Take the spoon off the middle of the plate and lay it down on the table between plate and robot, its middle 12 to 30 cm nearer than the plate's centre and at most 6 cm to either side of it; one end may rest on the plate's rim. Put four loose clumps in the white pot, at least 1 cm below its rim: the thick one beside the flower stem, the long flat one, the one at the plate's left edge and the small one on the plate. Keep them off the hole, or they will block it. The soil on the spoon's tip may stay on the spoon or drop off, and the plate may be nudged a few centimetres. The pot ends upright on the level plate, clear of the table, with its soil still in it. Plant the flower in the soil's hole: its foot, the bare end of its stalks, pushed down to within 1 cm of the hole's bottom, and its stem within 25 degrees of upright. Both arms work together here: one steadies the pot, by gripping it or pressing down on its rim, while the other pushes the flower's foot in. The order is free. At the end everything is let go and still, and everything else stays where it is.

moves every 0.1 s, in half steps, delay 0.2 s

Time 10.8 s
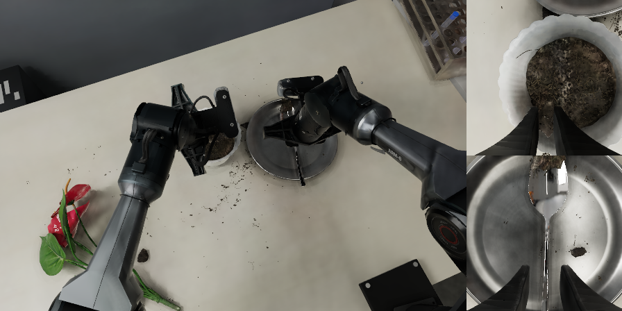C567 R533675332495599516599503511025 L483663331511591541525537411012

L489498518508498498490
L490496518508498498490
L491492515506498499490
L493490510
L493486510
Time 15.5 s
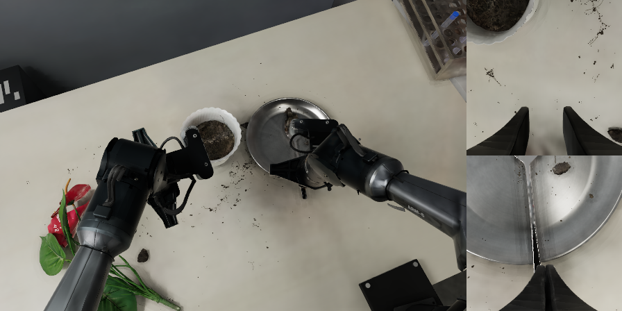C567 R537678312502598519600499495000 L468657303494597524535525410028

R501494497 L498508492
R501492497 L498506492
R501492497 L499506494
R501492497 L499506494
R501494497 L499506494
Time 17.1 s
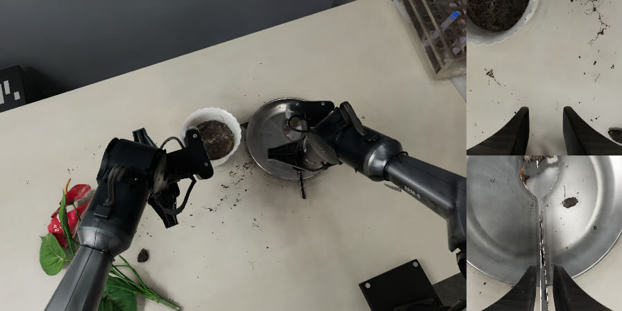C567 R535674321499598520600501501014 L468658303494597523535524409028

R499526522496496500505
R499526516
R497528512497500499500
R496530515
R494530516
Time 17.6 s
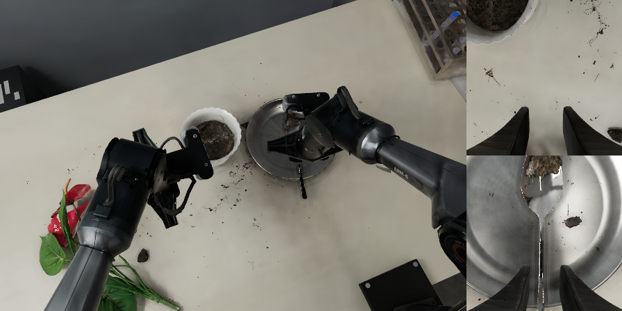C567 R536678324499599516600500505024 L468657303494597523535524409028

R493526519
R494520516
R497516512
R500512509
R499508507
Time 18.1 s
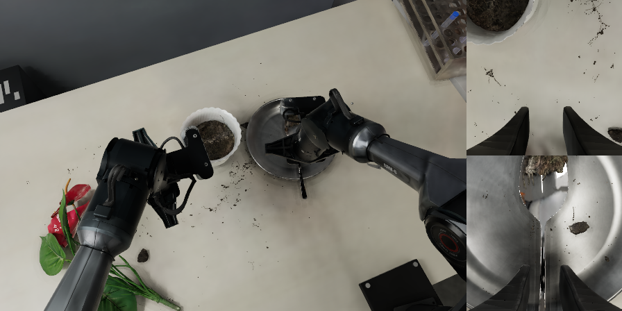C567 R535682325499599515600500505024 L468657303494597523535524409028

R501508506500500500475
R501510506500500500475
R501508506500500500490
R501508506
R502498499
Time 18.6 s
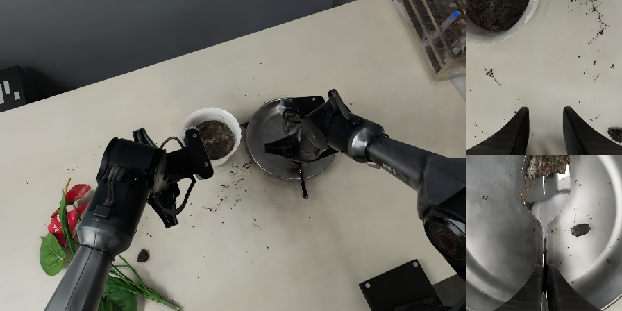C567 R535683326499599516600500505004 L468657303494597523535524409028

R502488490501504502500
R506476464503510501497
R510466440504516500497
R507466444505516502497
R509472439507516501497
R515478432508518503497
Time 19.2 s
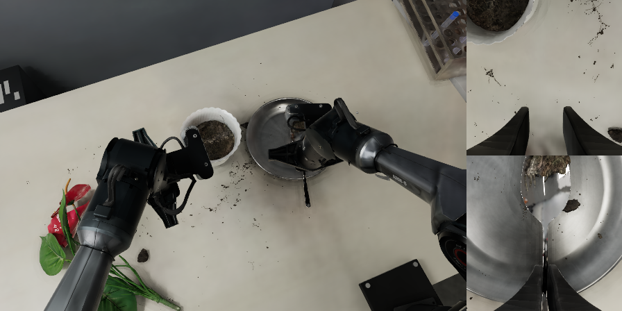C567 R537680320500599516600500499004 L468657303494597523535524409028

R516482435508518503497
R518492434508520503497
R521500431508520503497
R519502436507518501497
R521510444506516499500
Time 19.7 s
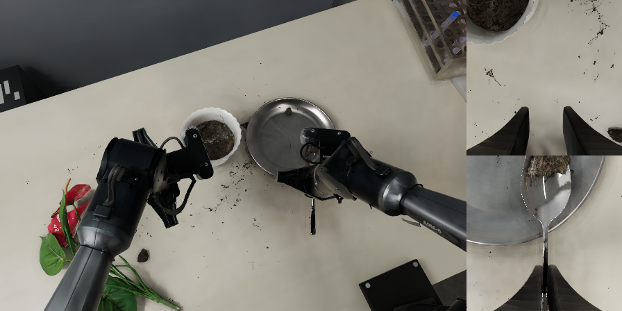C567 R541677305503598519599500486002 L468657303494597523535524409028

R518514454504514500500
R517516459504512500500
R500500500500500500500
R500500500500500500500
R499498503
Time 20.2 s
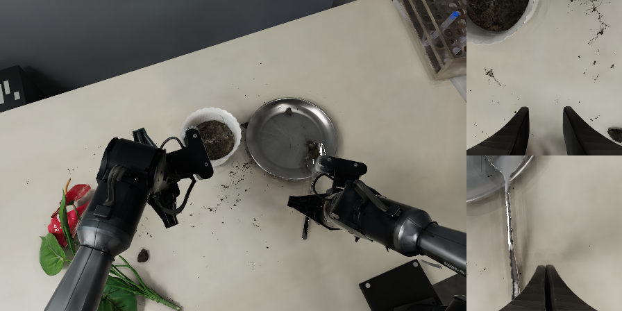C567 R546680294506598521597499475000 L468657303494597523535524409028

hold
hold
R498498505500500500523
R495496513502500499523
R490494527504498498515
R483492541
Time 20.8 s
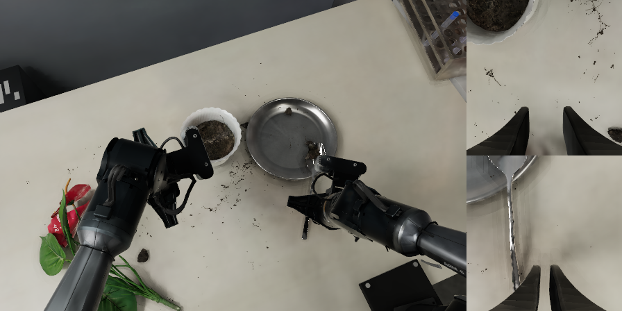C567 R545680295506598521597499476015 L468657303494597523535524409028

R481494549506496499500
R483498550509496500500
R490498535506496499500
R490504531506496499500
R487508530505496502500
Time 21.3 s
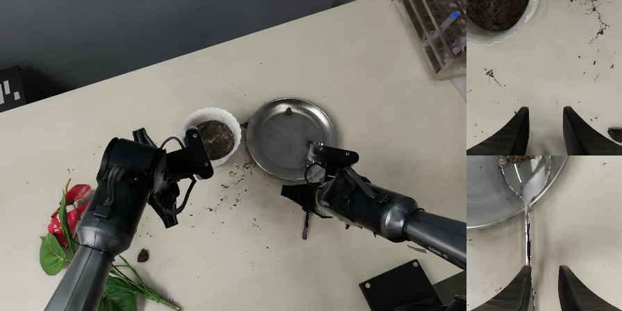C567 R543680301506597524597499477023 L468657303494597523535524409028

R487510530505498502500
R489506525
R491506519
R493508519
R493510519
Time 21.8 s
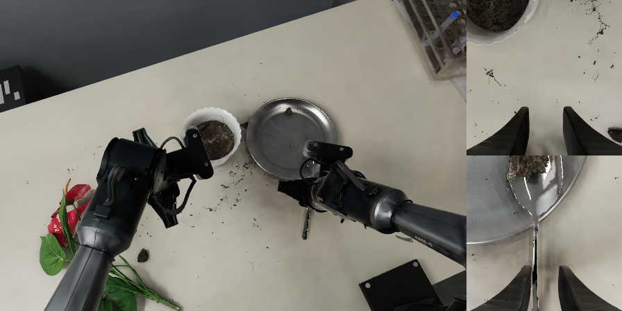C567 R542682304507597525598499479023 L468657303494597523535524409028

R492508517
R493506514
R492502512
R494498511
R496498511503500501495
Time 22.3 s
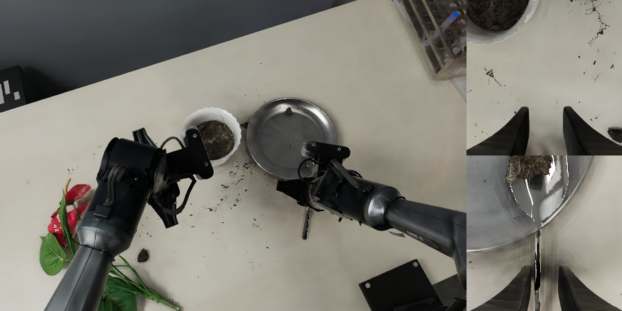C567 R542685305507597525598499479023 L468657303494597523535524409028

R496498511503500501495
R496498511503500501491
R495498509503500501491
R496498506503500501493
R497498503501500502495
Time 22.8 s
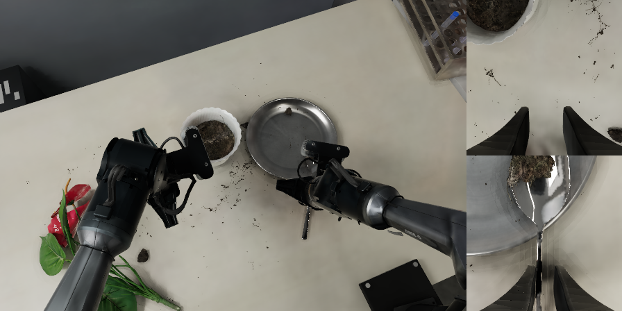C567 R541685306507596526598499479013 L468657303494597523535524409028

R498500501500500500495
hold
hold
hold
R499500498500500500506
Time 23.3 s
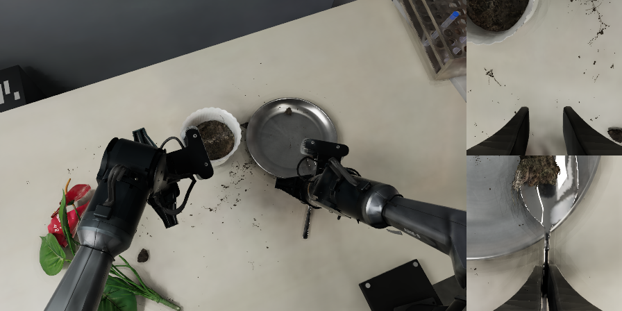C567 R541685307506596527598500479004 L468657303494597523535524409028

R502492495500500500490
R504486489
R507480468
R512476446
R520486423495500498497
R526496413492502497497
R527508415487502500497
R526516422480502500497
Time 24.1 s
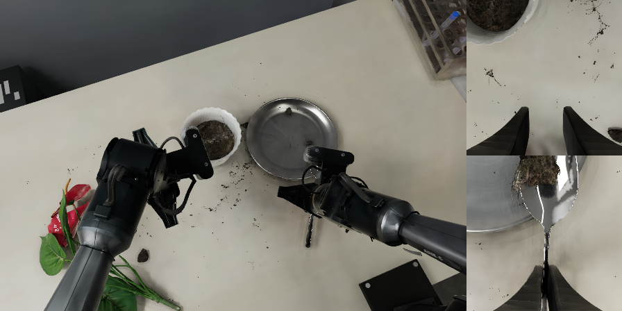C567 R541681300504596528598502480004 L468657303494597523535524409028

R521524435478502501497
R518528448480500500497
R514524463487498501497
R511522477493498499497
R508516488
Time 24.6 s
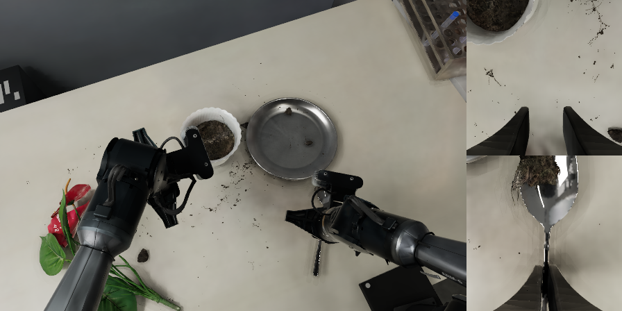C567 R544684288503598518598501479004 L468657303494597523535524409028

R507512490
R508508490497500499519
R508506490497500499519
R508506490497500499512
R509506491
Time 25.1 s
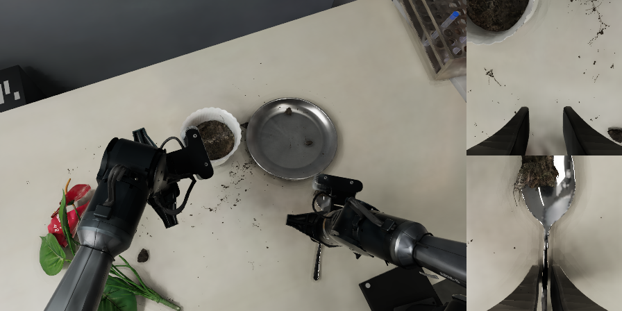C567 R544685287503599516598501479015 L468657303494597523535524409028

R507490492
R503474497
R497452512503486501500
R490434531507474501500
R482426546511462506500
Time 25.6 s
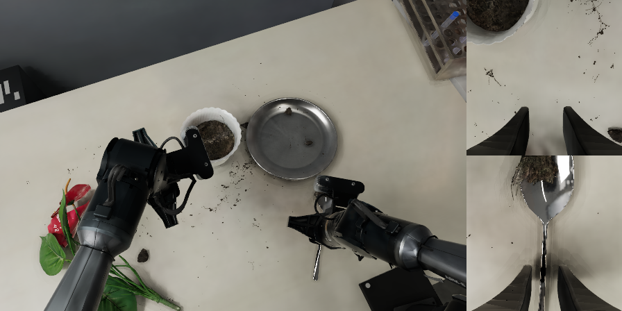C567 R545684286502599516598501480022 L468657303494597523535524409028

R478426552512458508500
R474432554514456507500
R472436555514454507500
R469438558515454509506
R468440561515454509506
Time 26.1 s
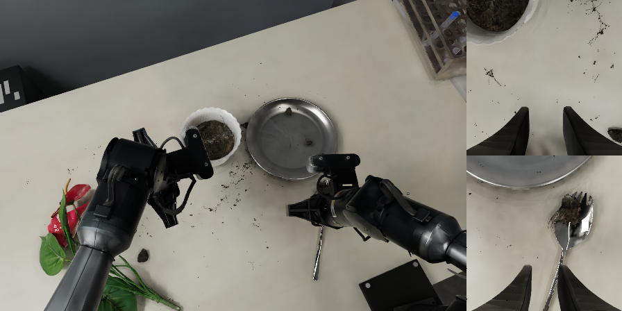C567 R541672295493597522600506507022 L468657303494597523535524409028

R464444565516454510500
R461448569516454510500
R458460572515454509500
R455466576515454509500
R467478553510468507500
